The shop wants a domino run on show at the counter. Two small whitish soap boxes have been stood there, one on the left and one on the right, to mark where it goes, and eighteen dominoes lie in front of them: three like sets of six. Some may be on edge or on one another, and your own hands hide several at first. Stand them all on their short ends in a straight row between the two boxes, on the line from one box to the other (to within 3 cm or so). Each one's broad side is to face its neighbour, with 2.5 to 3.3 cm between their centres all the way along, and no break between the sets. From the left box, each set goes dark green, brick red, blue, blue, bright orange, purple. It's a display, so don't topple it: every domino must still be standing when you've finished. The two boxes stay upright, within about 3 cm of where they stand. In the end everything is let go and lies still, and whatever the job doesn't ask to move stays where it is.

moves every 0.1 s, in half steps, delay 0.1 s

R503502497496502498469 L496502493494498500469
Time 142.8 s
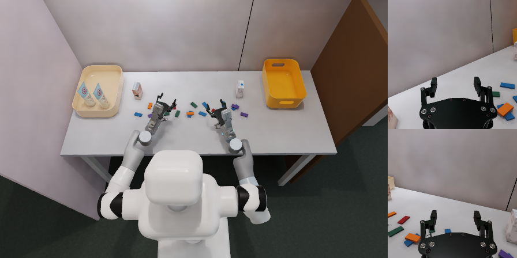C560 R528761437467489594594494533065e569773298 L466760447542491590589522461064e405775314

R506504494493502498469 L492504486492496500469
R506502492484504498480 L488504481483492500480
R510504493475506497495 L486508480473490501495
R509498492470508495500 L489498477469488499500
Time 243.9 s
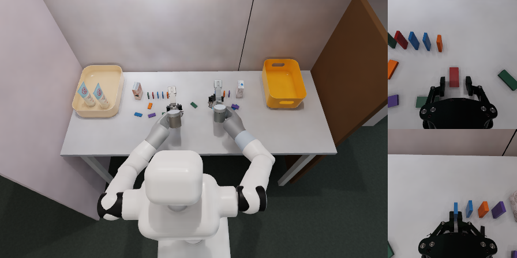C560 R533791474500550587600500499006e572747349 L470792455492563577599499511039e425762344

R497518508 L497532503
R497514506 L497524503
R498510504 L497516500
R497506503500498500514 L500508500499500501462
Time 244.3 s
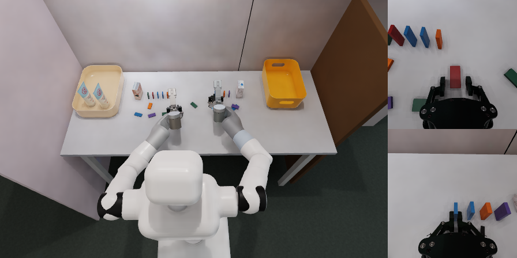C560 R533793475500550586600501499007e571747349 L470796456491563577599500511032e425762344

R497506500500498500514 L500504500499500501462
R499504499500500500510 L500502500500502500476e490494504
R500504497 L500502500501502501482e490496504
R499498487 L496490498500500503482
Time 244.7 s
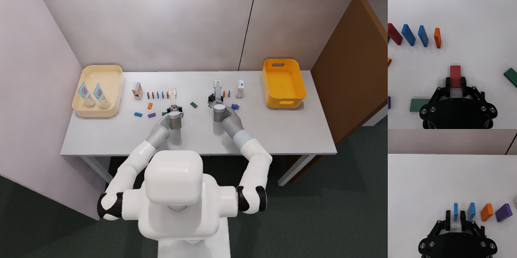C560 R533793475500550587600501500018e571747349 L470796456492563577599500511019e424762344

R499490476 L499478499500500500482
R497480465 L504468502503506497490
R494470456499498501500 L506466500504510496490
R477466458494496511508 L506468497506516494490
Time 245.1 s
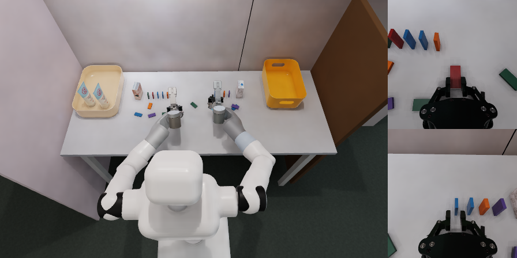C560 R531788469499550587600501500018e575747347 L471791456495562578600498507019e422761344

R468464464491494517508 L513468496507522493490
R460460469488490525505 L514474495509528489490
R461462471485490531500 L519478491510532488490
R461462474484490532500 L514482489512532489490
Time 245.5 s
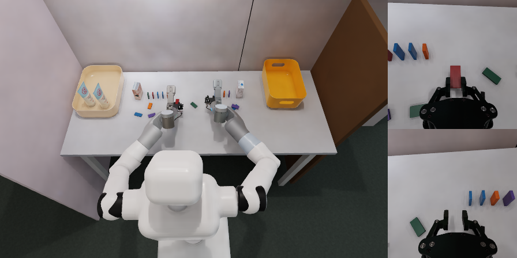C560 R523781462484556581598519505026e579747344 L476785455517557580599489487019e413761343

R458464474484488532500 L519482491512534486490
R458466476485488534500 L519484491510534488490
R461470479485490534500e494508497 L517484492512534489490
R469480482482490534500e493508498 L520484492512534489490
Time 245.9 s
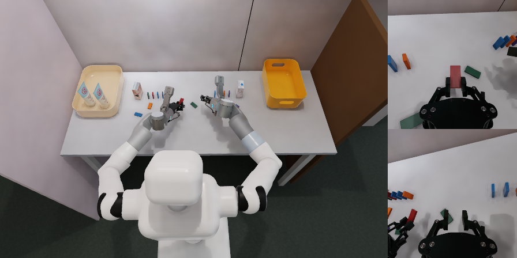C560 R514774457463559572590543510026e580747344 L482780453544546577590481460019e403758341

R473488487482488534500 L514488495512532489490
R483492491482488534500 L513492496510532488490
R483492491482490534500 L510494496510534488490
R483492494484490532500 L510494499512532489490
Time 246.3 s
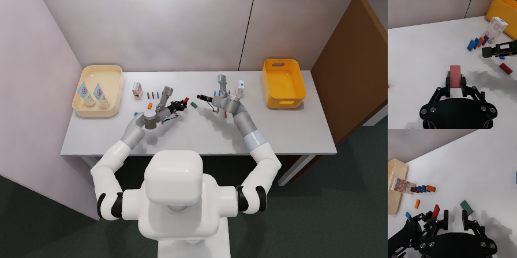C560 R509771454442556560574566510026e579747344 L488777450568534565573476436019e398755342

R479494492482488534500 L508496500510530490490
R480496494484490532500 L513496499507528490490
R479496495484490529500 L516492499507524490490
R487500498491494517500 L510496502504512496490
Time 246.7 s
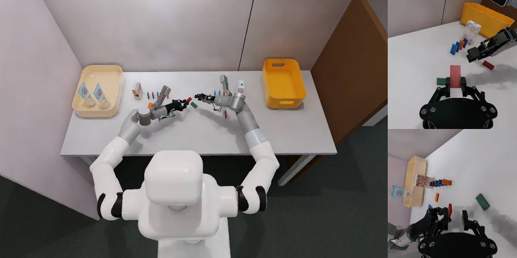C560 R504770452425546548556583507026e578747345 L491774450583523551555475421019e399752345

R489502503496498510500 L507500502501506499490
R484504498494498508500 L511496497501508499490
R483504497494496508500 L513494499501508499490
R486504497497498506500 L513492499
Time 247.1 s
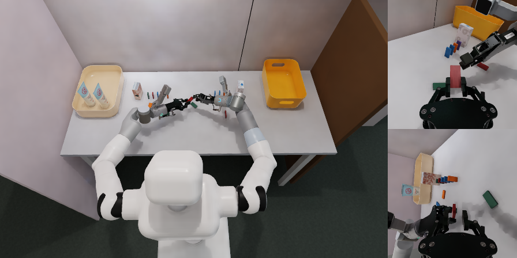C560 R501770452421543545550586505026e576747347 L493773450586521547551476418019e401751347

R489506500 L513494499
R487508498e506492503 L514496498
R490508498e508490503 L511496497
R500508497 L507498496
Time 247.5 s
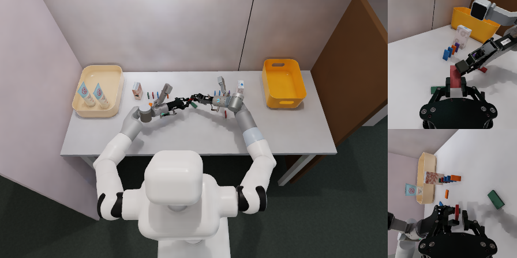C560 R499771452421542545549587505026e575746347 L495772450586521547551476418019e402750348

L503500497
R499504499 L503502497
R499504499 L503502497
R499504499 L503502497
R499504499
R499504499
R497506497
R499504499
